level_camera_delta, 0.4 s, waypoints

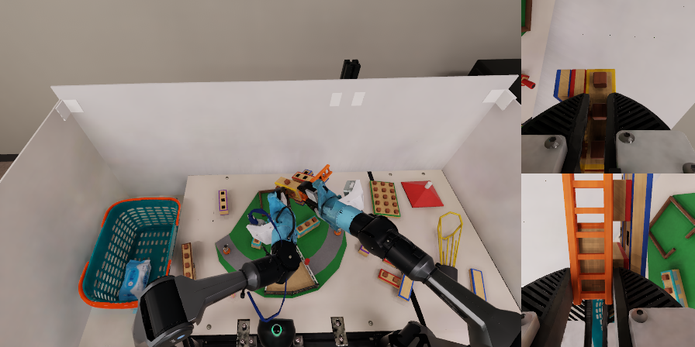R 115 623 428, -50 44 74, 40 88 -25, 31. L 56 656 447, 5 25 97, -39 -88 25, 13. Camera 905, -1 78 63, 100 1 0

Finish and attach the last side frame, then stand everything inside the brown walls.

R508495486500500500514 L500501500500500499487
